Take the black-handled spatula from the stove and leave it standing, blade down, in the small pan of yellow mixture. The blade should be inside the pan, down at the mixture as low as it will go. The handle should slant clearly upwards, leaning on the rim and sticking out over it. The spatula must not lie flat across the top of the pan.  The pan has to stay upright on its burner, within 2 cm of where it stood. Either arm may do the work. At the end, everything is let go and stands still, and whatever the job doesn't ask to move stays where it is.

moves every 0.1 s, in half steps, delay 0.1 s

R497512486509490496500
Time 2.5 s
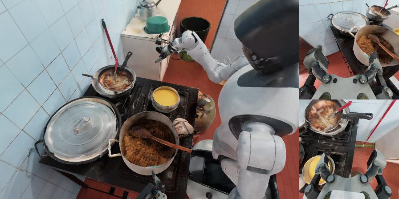C552 R509684487419558506509502600121e618694459 L487680287430528566568497573121e596699269

R491524471516480491500
R488536464521476487493e519478531
R488538464523474486493e520472539
R489542468526472485480
R485544469524472486484
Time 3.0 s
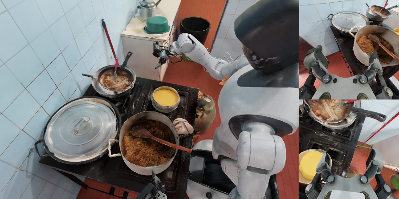C552 R507691479423564500490487599112e620692463 L487680287430528566568497573121e596699269

R483546468524472486471
R481546469525472488479e494474522
R479548470525472488467e490474523
R483550479526472485478
R479552476524472486469
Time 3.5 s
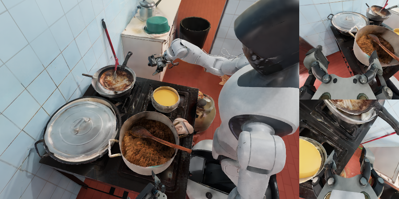C552 R502705471433574497460467586062e617687467 L487680287430528566568497573121e596699269

R475550476523472488480
R474554474523472486478
R473554476523472486488
R469554478523472486492e462478502
R470556480523472486500e461474505
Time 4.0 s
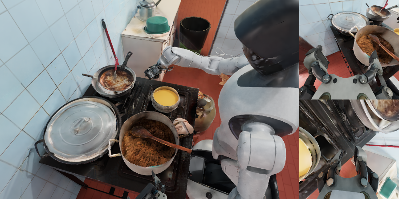C552 R496717466442581498439458567034e609685466 L487680287430528566568497573121e596699269

R470556491525472488500
R468558491523472488500
R469556489521474487500
R472546490517478489500e454464499
R475536493514484492500e460460503
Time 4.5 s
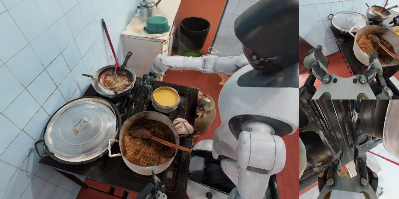C552 R489733462452587501420455539032e599680464 L487680287430528566568497573121e596699269

R479526506515488494500
R483522507511490495500
R485516500507492495500
R489514500505494496500e479472502
R489510500504494498500e481470506
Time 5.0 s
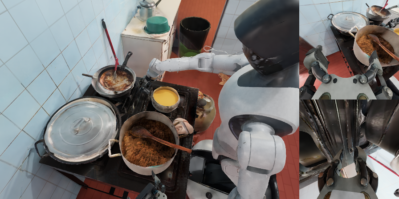C552 R485739462455589504415456529032e592674463 L487680287430528566568497573121e596699269

R492508507508494499500
R491510510507496497500
R489512500506496498500
R492506497e485480500
Re493480505
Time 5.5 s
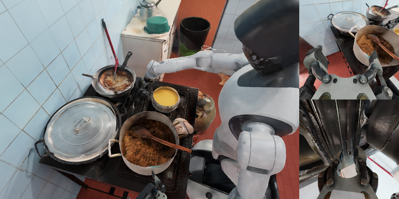C552 R483742463456590506413456524032e588671462 L487680287430528566568497573121e596699269

R499496507
R499496507
hold
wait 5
R497504499497498493500
R494508500494498485500
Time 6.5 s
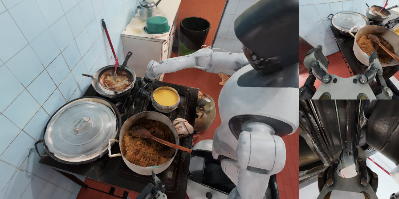C552 R483742464458591505412458523032e586668461 L487680287430528566568497573121e596699269

R487506499496500484500
R485504495497500488500
R487504495498498490500e457470464
R490506497499500492500e460470460
R491500504
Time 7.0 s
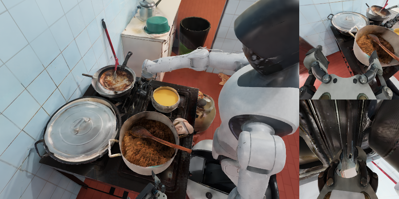C552 R481744464468595502408469524032e578664454 L487680287430528566568497573121e596699269

R494502500
R496504495
R497506497
R496506495
R498506496
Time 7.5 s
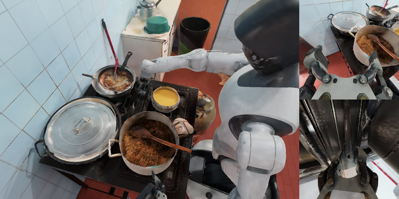C552 R480745464469595503408469524032e575662451 L487680287430528566568497573121e596699269

R498506496
R498506496e489490489
R498508496e488490487
R497504503
R497504499
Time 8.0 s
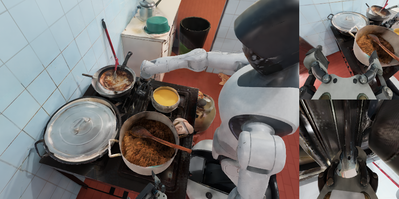C552 R480746464469595502408469524032e573661450 L487680287430528566568497573121e596699269

R500500500
R500500500
hold
hold
R500500496
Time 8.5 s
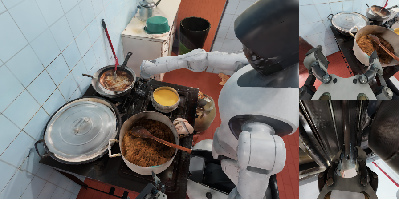C552 R480746465469595503408469524032e573661449 L487680287430528566568497573121e596699269

R500500496
hold
hold
hold
R500502500500500500493
R500504500500500500493
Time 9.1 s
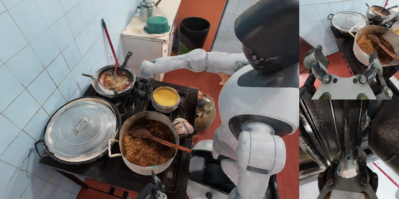C552 R480746464469595503408469524030e573661449 L487680287430528566568497573121e596699269

R500506500500500500489
R502506499500500500493
R502506499500500500477
R502504499500500500480
R502504499500500500485
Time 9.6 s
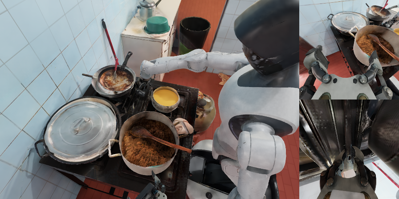C552 R479746464468595502408469524015e573661449 L487680287430528566568497573121e596699269

R502504499500500500485
R502504499500500500485
hold
hold
hold
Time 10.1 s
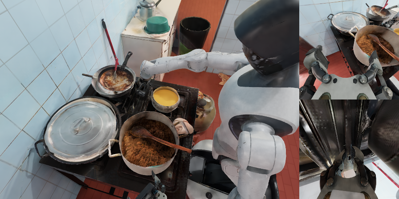C552 R479746464468595503408469524015e575660452 L487680287430528566568497573121e596699269

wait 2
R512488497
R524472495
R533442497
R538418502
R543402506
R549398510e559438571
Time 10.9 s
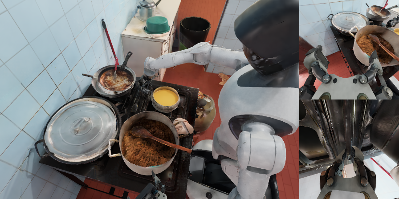C552 R489734463470595502408470524015e585655465 L487680287430528566568497573121e596699269

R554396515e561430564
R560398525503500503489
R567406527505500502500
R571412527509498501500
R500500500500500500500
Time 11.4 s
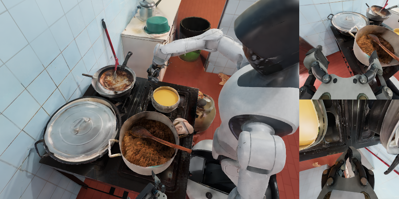C552 R505712466470595504408470523000e598645478 L487680287430528566568497573121e596699269

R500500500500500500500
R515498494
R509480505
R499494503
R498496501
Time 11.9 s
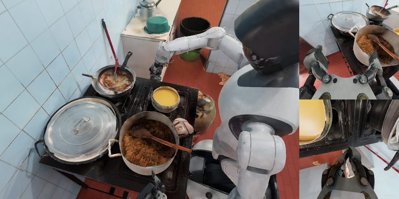C552 R506712466470595504407470523000e601643479 L487680287430528566568497573121e596699269

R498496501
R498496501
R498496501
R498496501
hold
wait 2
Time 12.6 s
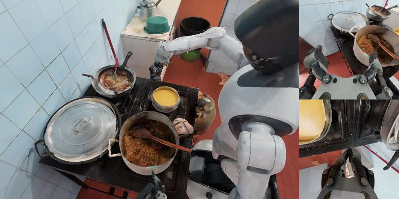C552 R505712466470595504408470523000e600644479 L487680287430528566568497573121e596699269

hold
R482514483499500498514
R465530467500498496510
R457546453501496491526
R459552452501496487518
R472542462500496489512e441496457
R475546465499496487506e444496454
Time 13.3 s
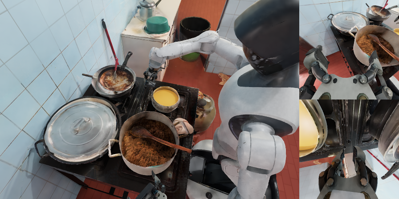C552 R497721458476597503405476522027e588646470 L487680287430528566568497573121e596699269

R472552475502496484500
R476544473501496487500
R483550474500498489500
R486552482501498491500
R490550485503498492500
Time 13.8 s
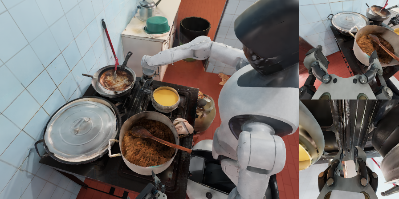C552 R492732453486599503403486520031e576647459 L487680287430528566568497573121e596699269

R492532490502498495500
R495528493
R496524502
R499524498e486504477
R500524496e486502477
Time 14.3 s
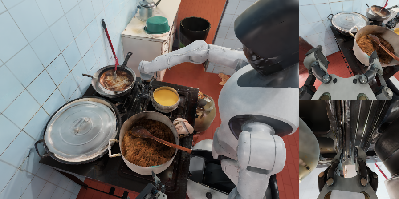C552 R490739451488599503403488520031e571648451 L487680287430528566568497573121e596699269

R498516501
R496514500502498499500
R498518496
R502520495
R503512497
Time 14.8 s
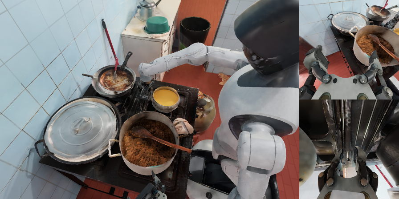C552 R490743452488599504402488518031e570649448 L487680287430528566568497573121e596699269

R501506497e494500490
Re494498490
hold
hold
hold
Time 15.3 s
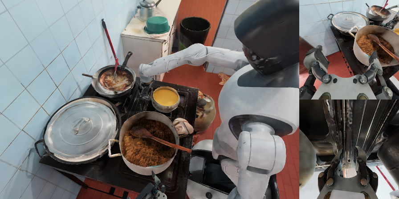C552 R490743452489599504402488518031e569649446 L487680287430528566568497573121e596699269

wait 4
R500506500499500498495
R497512499500502496500
R500514500
R499512503
R499512503501498497500
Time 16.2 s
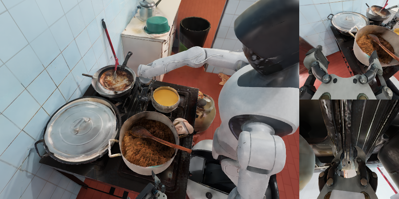C552 R489745451490599504402490519027e567650442 L487680287430528566568497573121e596699269

R501512502
R502510504
R502506504
R503508501
R503508501
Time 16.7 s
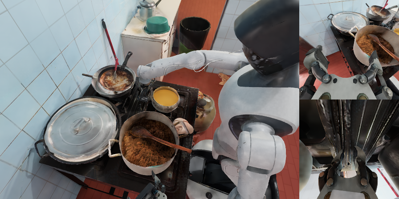C552 R488747451490599503402490519027e566651438 L487680287430528566568497573121e596699269

R503508501
R503508501
R504510500
R500500500500500500500
hold
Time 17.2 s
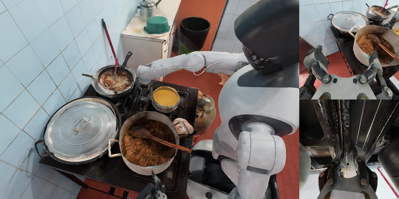C552 R488747452490599504402489519027e565652437 L487680287430528566568497573121e596699269

hold
hold
R501502502500500500491
R501504502500500500491
R501504502500500500476
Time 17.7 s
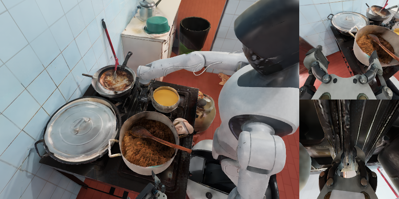C552 R488747451490599503402489519022e565652437 L487680287430528566568497573121e596699269

R503504501500500500480
R503502501500500500486
R503502501499500498486
R503502501499500498486
hold
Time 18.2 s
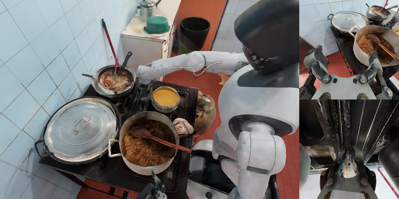C552 R488747452490599503402489519014e565651437 L487680287430528566568497573121e596699269

hold
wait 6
R501494497
R504486498
R503474503
R503462507
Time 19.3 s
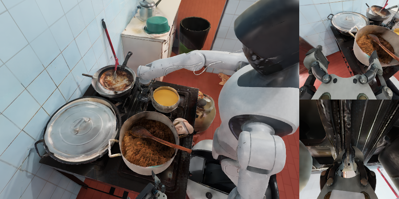C552 R489746451491600503402490518014e565649438 L487680287430528566568497573121e596699269

R502462510
R502466510
R499480509
R498490505
R497494503
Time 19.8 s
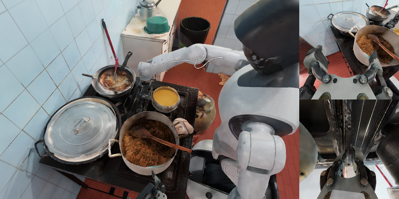C552 R490741452491600503402490518014e566642441 L487680287430528566568497573121e596699269

R497494503
R497494503
R497494503
R497496503
hold
hold
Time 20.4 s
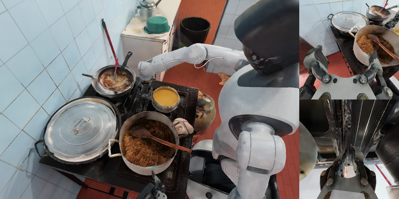C552 R489740453490599503402490519014e566641441 L487680287430528566568497573121e596699269

hold
hold
R505482502
R509464507
R512434514
R516418517
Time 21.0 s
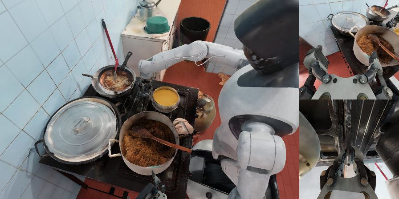C552 R492734454491600503402491518014e568634444 L487680287430528566568497573121e596699269

R525410518
R530408520
R541412522503500501490
R550418523
R562430520509502501490
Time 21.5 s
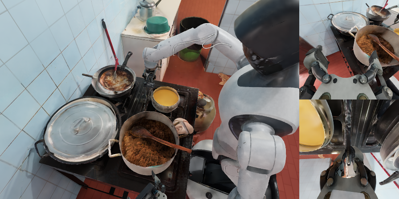C552 R501714458491600504402490518014e576614450 L487680287430528566568497573121e596699269

R571436521517504500490
R574452513518502497490
R571466510518502497490
R557478507514502497490
R555486503512500497490
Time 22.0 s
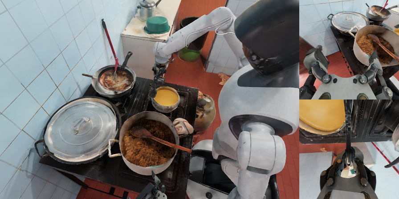C552 R518704462494598518402490519014e587598451 L487680287430528566568497573121e596699269

R555492502513500499490
R554494500510500498490
R539494499507500497490
R530496499
R525498498
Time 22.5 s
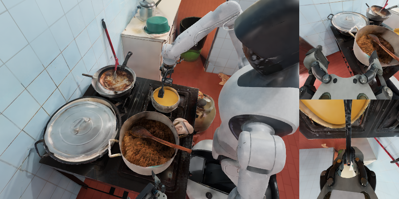C552 R529703462495597526402490519014e592592450 L487680287430528566568497573121e596699269

R523500499503502501490
R518500501
R517500500
R515498500
R515498500
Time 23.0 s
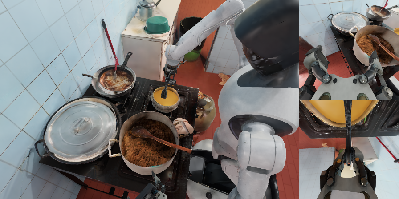C552 R534704461495596527402490519014e595590450 L487680287430528566568497573121e596699269

R513498501
R509498501
hold
hold
hold
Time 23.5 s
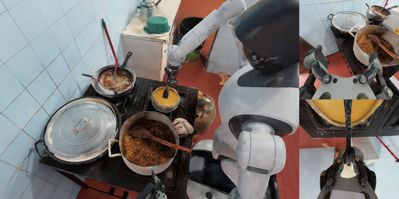C552 R536704461495596527402490519014e595589449 L487680287430528566568497573121e596699269

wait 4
R498504496510500498490
R499508492517500495490
R499518481521496494490
R496524480521496494490
R498532473521498494490
R496538469521498494490
